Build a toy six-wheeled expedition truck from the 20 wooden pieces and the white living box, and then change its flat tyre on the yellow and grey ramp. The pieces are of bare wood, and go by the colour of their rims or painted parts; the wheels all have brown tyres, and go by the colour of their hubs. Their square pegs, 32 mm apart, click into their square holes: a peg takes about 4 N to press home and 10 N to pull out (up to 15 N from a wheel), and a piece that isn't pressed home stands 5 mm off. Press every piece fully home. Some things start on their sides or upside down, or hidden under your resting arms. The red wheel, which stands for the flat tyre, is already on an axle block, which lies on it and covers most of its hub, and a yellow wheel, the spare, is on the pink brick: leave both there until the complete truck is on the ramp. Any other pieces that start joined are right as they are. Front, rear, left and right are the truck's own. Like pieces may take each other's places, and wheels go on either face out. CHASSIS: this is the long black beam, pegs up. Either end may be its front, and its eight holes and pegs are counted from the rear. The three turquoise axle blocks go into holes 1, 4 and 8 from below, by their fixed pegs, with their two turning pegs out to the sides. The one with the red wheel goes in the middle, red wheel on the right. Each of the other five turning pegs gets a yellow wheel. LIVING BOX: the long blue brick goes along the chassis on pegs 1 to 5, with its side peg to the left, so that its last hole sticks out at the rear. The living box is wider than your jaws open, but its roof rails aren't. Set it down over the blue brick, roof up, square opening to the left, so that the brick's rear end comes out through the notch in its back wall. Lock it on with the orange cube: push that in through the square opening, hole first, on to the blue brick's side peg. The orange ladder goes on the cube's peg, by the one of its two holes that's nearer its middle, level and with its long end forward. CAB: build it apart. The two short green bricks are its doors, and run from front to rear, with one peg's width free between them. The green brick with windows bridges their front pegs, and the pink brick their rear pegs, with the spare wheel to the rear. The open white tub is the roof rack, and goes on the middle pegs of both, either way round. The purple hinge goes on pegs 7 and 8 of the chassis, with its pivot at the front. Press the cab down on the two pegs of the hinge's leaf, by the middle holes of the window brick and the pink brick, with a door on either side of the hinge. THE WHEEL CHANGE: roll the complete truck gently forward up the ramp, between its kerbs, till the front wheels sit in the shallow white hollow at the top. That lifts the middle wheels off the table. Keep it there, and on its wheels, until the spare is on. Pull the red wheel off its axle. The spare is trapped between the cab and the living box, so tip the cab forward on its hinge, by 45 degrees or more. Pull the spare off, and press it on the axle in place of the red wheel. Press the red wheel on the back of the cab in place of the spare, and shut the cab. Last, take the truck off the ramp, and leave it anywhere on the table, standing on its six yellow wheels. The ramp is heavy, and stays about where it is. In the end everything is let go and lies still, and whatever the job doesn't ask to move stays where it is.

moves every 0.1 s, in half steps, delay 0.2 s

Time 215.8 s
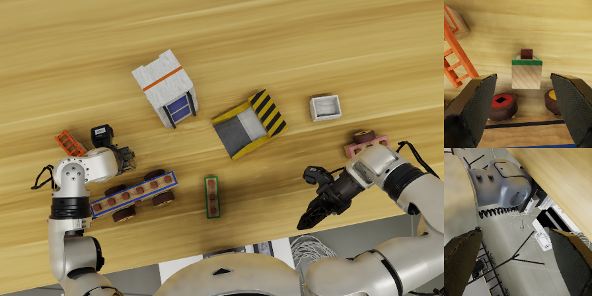C578 R540692254438556446539583540063e577632253 L443704290496597524596498527051e438658239

L504500501
hold
hold
hold
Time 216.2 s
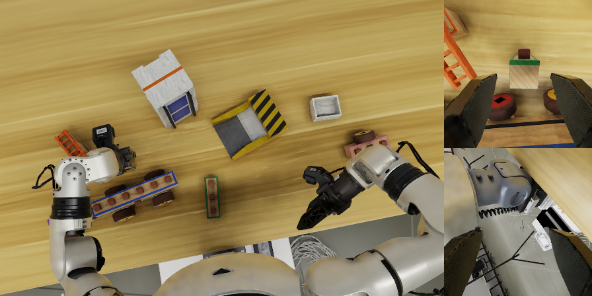C578 R540692254438556446539583540063e577632253 L443704290496597524597498525051e438659239

L500522500
L500540500
L496542497498500502500
L494536499
L496532499
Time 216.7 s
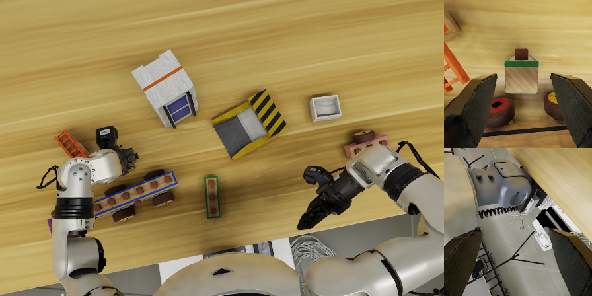C578 R540692254438556446539583540063e577632253 L444708290496597525597497524051e438659239

L496530499
L498518502
L498516500
L498518498
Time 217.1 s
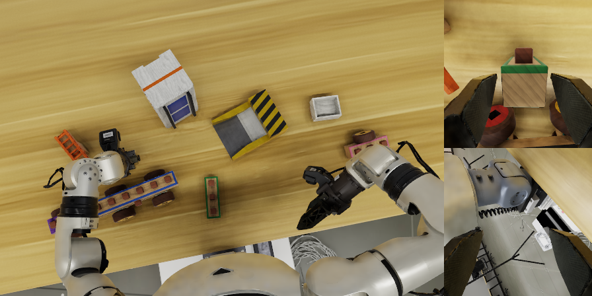C578 R540692254438556446539583540063e577632253 L443713290496597524597498524051e439660239

L498518500
L498520498
L498520498
L496514497
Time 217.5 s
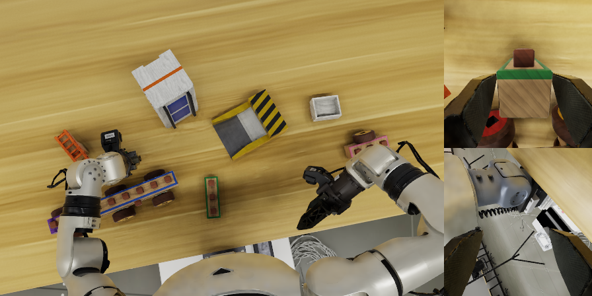C578 R540692254438556446539583540063e577632253 L444716290496597524597498524051e439660239

L496508497
L498504498
L496504497
L498504498
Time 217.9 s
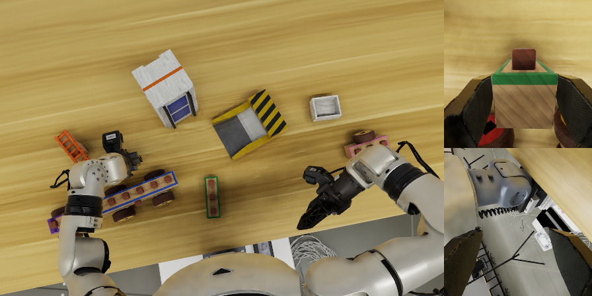C578 R540692254438556446539583540063e577632253 L444717290496597524597498524051e440660239

L498504498
hold
hold
hold
hold
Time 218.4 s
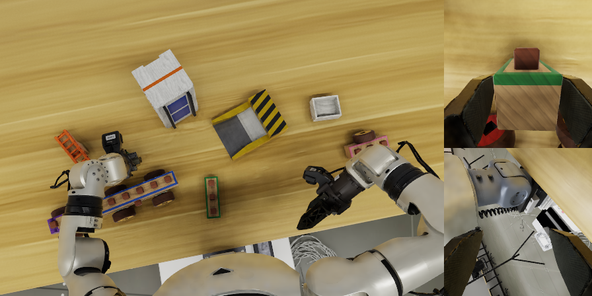C578 R540692254438556446539583540063e577632253 L443718290496597524597498525051e440660239

L500500500500500500460
L500500500500500500460
L500500500500500500464
L500500500500500500470
L500500500500500500470
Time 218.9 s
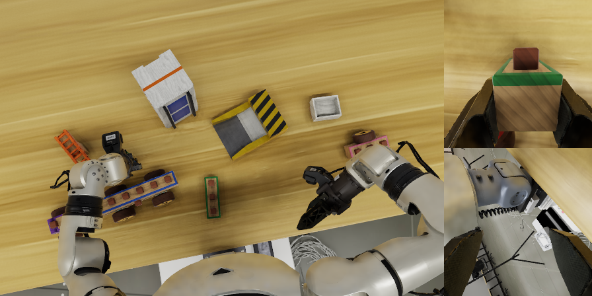C578 R540692254438556446539583540063e577632253 L443718290496597524597498525031e440660239

L500500500500500500470
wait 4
L506468503500502500490
L509438506502506500490
L537430517507520495490
L557440529511532494490
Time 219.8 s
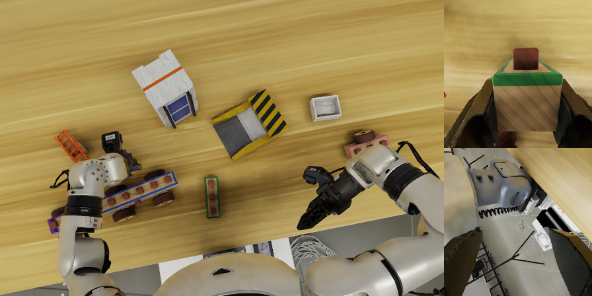C578 R540692254438556446539583540063e577632253 L443716290495597523597499524031e440660240

L552462526509528496490
L557470523507532497490
L565470521509536498490
L552476516507528497490
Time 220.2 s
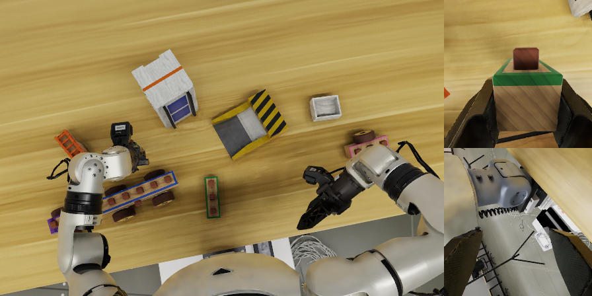C578 R540692254438556446539583540063e577632253 L451707293501596528600497509031e440659242

L552478514507530497490
L562476516507536497490
L575474514509546498490e503476525
L576478508509546498490e503474525
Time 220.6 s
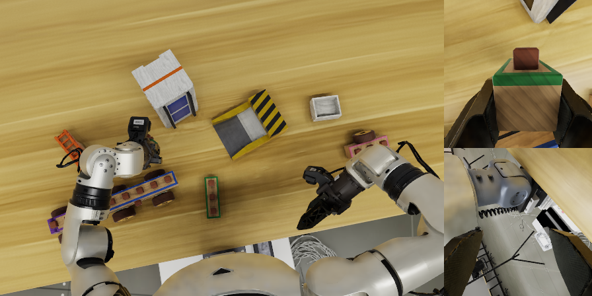C578 R540692254438556446539583540063e577632253 L463702296510595531599494487031e442657245

L575484500507546497490
L578486495505546497490
L571488493506546499490
L567490490504546501490
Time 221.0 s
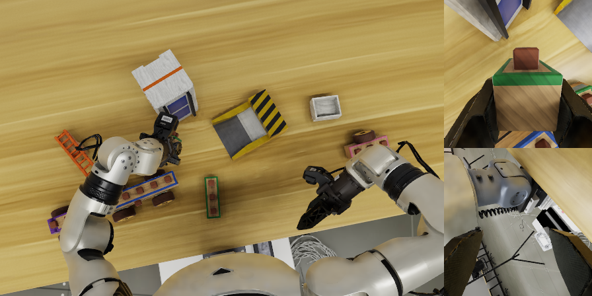C578 R540692254438556446539583540063e577632253 L476699296520593530591494460031e444654250

L563496488504546501490
L562498485504546503490
L557504480504546503490e512474523
L557504478502546502490e514474523
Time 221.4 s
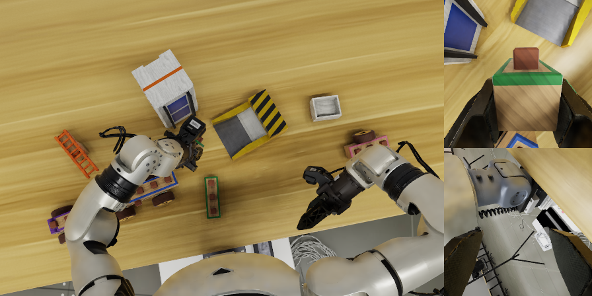C578 R540692254438556446539583540063e577632253 L488699293527593525577495436031e447651253

L550512473500546502490
L546516470499546504490
L542518471501546506490
L541518469501544506490
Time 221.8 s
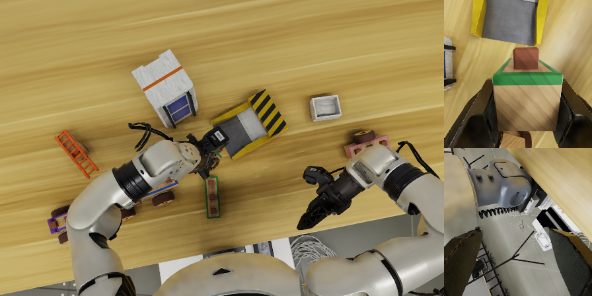C578 R540692254438556446539583540063e577632253 L496701288532593516555495417031e450648257

L533522468498544508490
L529526467498544510490
L523530468498544512490
L514534470498540512490
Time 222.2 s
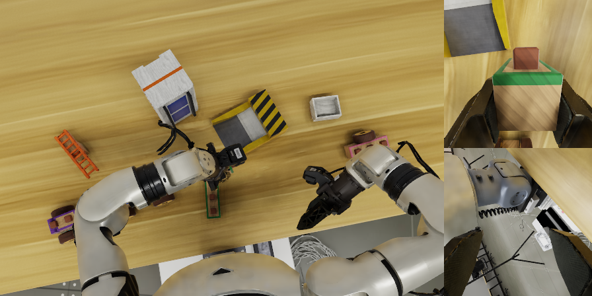C578 R540692254438556446539583540063e577632253 L502704281531595506534495406031e453646259

L507522485500526508490
L503522494501514504490
L502524500502508502490
L504524503502506500490
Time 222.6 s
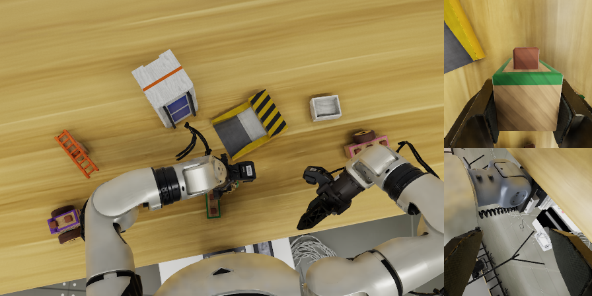C578 R540692254438556446539583540063e577632253 L505710275525597498512495401031e458646260

L504522503
L503514505502502500490
L503512505
L503512507
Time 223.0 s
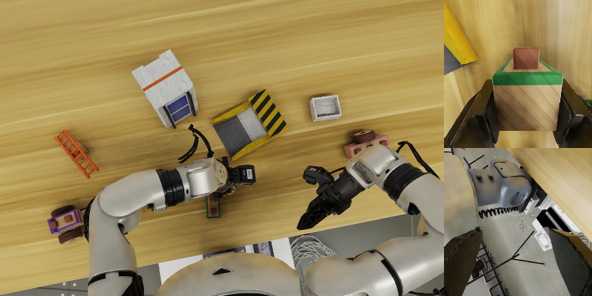C578 R540692254438556446539583540063e577632253 L505714275525597497509495401031e459648260

L501510504
L501510506
L503510505
L501506506
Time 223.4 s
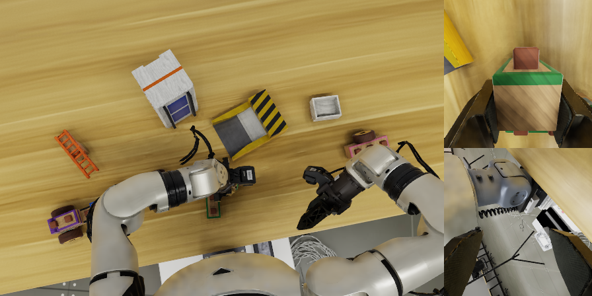C578 R540692254438556446539583540063e577632253 L505717274525597497509495401031e460649259

L503502505
L503500505
L503500505
L504500503
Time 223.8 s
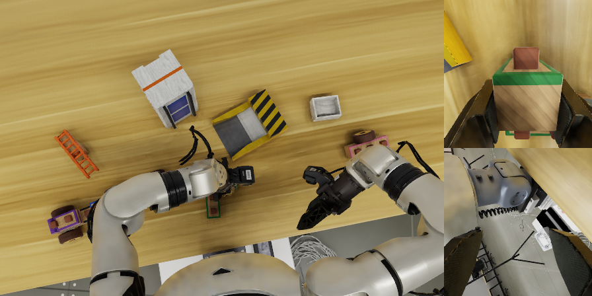C578 R540692254438556446539583540063e577632253 L504718275524597497509494401031e460650259

L504500503
L504500503
L503500505
L504500503
L504500503
L504500503
L504500503
L504500503
L504500503502500498521
L504500503502500498521
L504500503502500498517
L503498505
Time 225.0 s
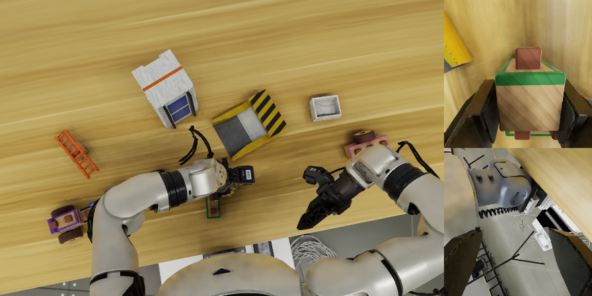C578 R540692254438556446539583540063e577632253 L505718275525597497509494401049e460650259

L502498502
hold
hold
hold
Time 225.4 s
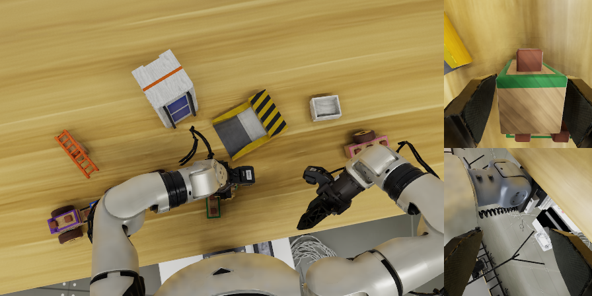C578 R540692254438556446539583540063e577632253 L505718275525597498509495400051e460650259

hold
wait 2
R492506511513492507486 L500480502
R486514520526486513486 L500458502
R476518528535482519492 L500444500
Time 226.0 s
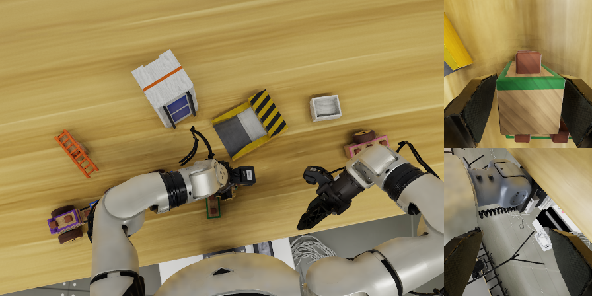C578 R540692254438556446539583541060e577632253 L505718275525597498509496400051e460649259

R474516532537482519500 L503440496500500500500
R470514531535482519500 L484436497503494496500
R470512531533484519500 L466434498503490493500
R477508522526488515500 L468448496502492492500
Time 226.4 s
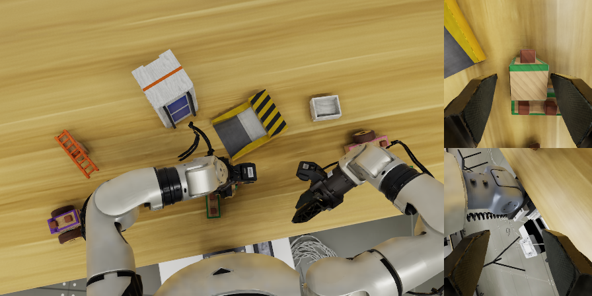C578 R536695260437560451525575561049e577634253 L504707276525597500510497400051e456644260

R478504520524490513500 L468454496505492487500
R475504522524490513500 L453458499505486485500
R473504521526488515500 L443456501505482485500
R472504521525488517500 L447458498505484483500
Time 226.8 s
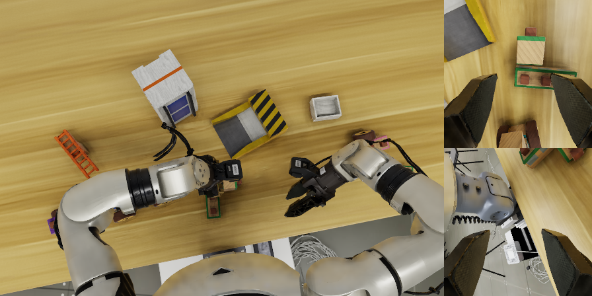C578 R533696263435562455516568571049e577635253 L496700276529596504516499401051e447641258

R471504523525490517500 L443460499506484481500
R469502523525490517500 L443462499506484481500
R469500523526492515500 L445464500506486479500
R467500522527492517500 L442466503508486479500
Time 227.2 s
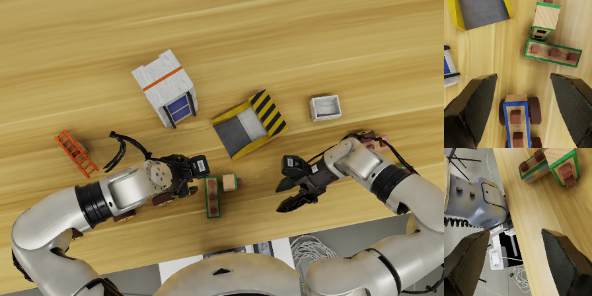C578 R528697266432561459505559581049e576638254 L483693277536593512530501404051e433636248

R468500520525492517500 L440468505510484481500
R466498520527492517500 L440470507510484481500
R465498522527492517500 L434474506510482481500
R464498518525492517500 L431476509510482481500
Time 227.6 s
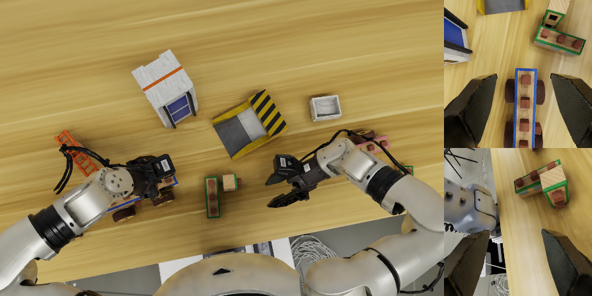C578 R522698270428561466495545589049e575640254 L470688276544587521542500409051e424631234

R462500517527494519500 L429480511510482481500
R462500519527494519500 L426484512510482480500
R462500519527494517500 L424486512510480481500
R455504520529496520500 L451488511508486489500
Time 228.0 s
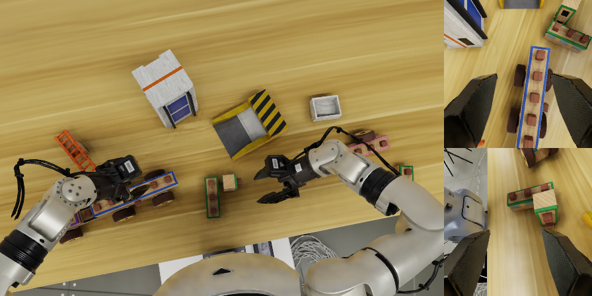C578 R516699272423557471488531594049e574644254 L457685277551581529552498415051e421628224

R452508517531500520500 L478488508505494495500
R458508516525500517500 L493492505
R467508514522500512500 L493496503
R473510513519502510500 L493496503
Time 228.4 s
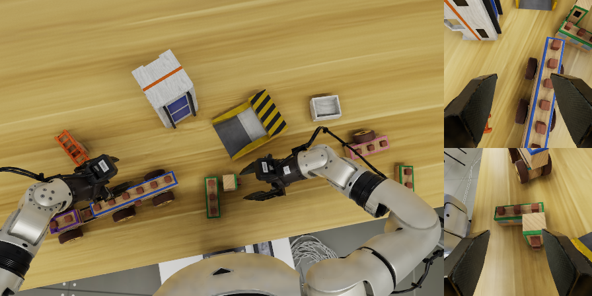C578 R509700274419554478484516597049e572648254 L452684278553578534556499417051e421627221

R476510510515502509500 L495496503
R480506506511502508500 L496496501
R483506505509502508500 L496498501
R483506505509502508500
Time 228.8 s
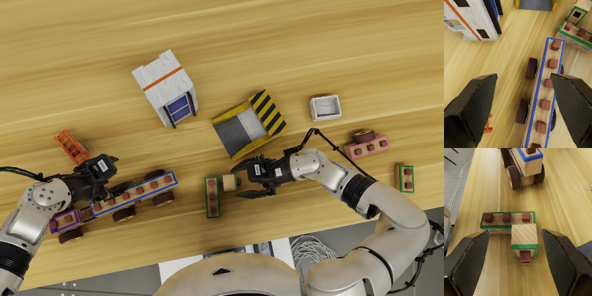C578 R505702276416551484485506599049e570652254 L451684278553578535556499417051e421627221

R483506505509502508500
R483506503509502506500
R487502502507500505500
R492498500
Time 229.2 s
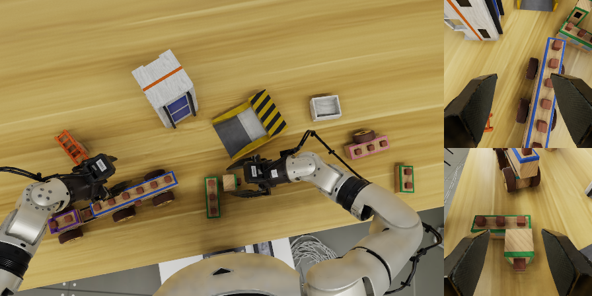C578 R503704277414549488486501599049e569654253 L451684278553578535556499417051e421627221

R494496499
R494496497
R494496497
R494496497
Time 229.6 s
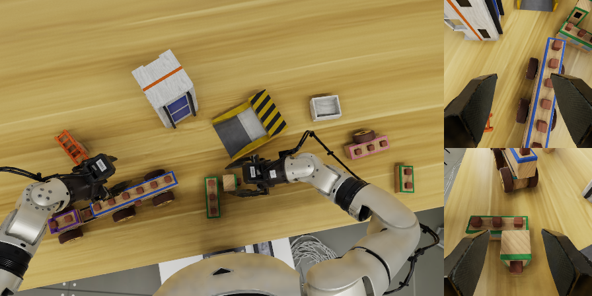C578 R502704278413549489486498599049e568655253 L451684278553578535556499417051e421627221

R494496497
R496498497
R496498497
hold
hold
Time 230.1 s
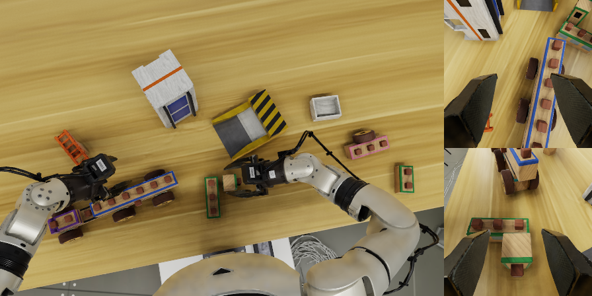C578 R501704277413548489486498599049e568655253 L451684278553578535556499417051e421627221

hold
hold
R502524500
R502542500500502500500
R506544503
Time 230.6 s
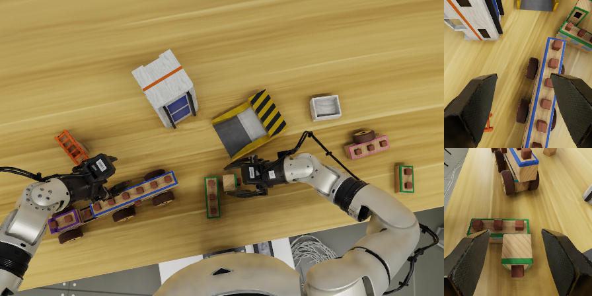C578 R501705277413547489486498599049e567656253 L451684278553578535556499417051e421627221

R508538502
R508534502
R506532499
R506522499
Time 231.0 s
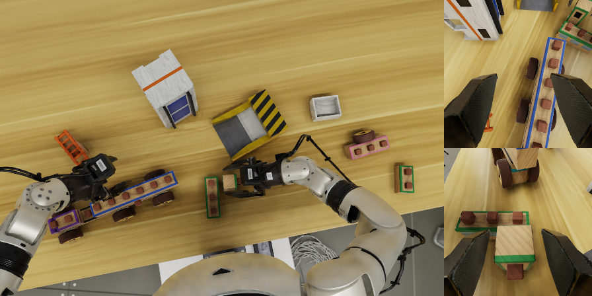C578 R500711278412547490487498599049e564660252 L451684278553578535556499417051e421627221

R506518499
R505518497
R505522497
R505522497
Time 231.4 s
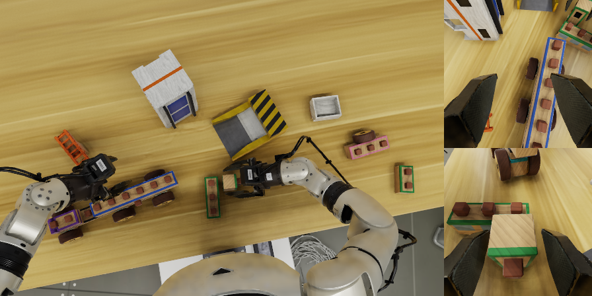C578 R501714278412547490488497599049e562662252 L451684278553578535556499417051e421627221

R505522497
R505516497
R505510497
R505506497
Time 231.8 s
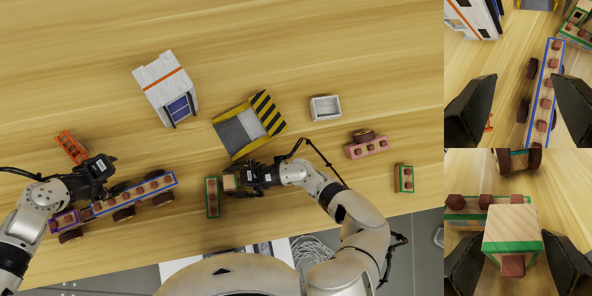C578 R501717278412547490488497599049e559663252 L451684278553578535556499417051e421627221

R503504496
R503502496
R503502496
hold
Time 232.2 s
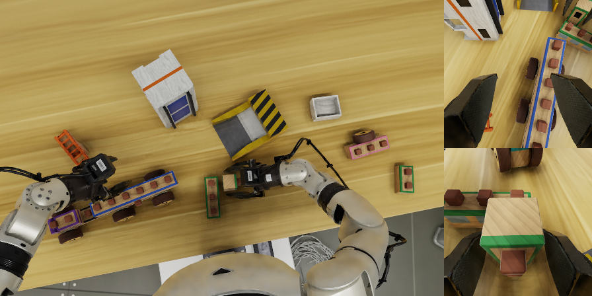C578 R501718278413548490487497599049e559664252 L451684278553578535556499417051e421627221

hold
hold
R500500502502502500460
R500500502502502500460
R500500500500500500465
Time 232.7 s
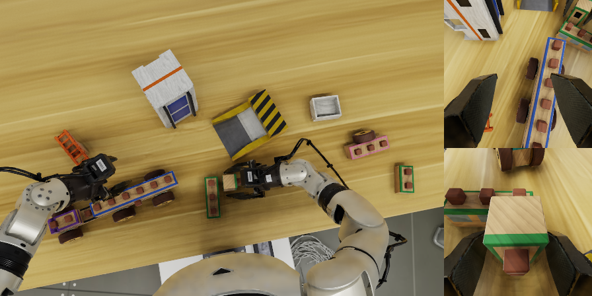C578 R501718277413548490487498599035e559664252 L451684278553578535556499417051e421627221

R500500500500500500469
R500500500500500500469
R500500502500500500469
hold
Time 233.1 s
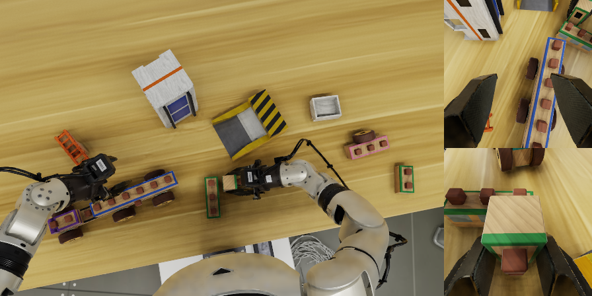C578 R501718277413548490487497599031e559664252 L451684278553578535556499417051e421627221

hold
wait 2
R500472502
R500442502
R496414499
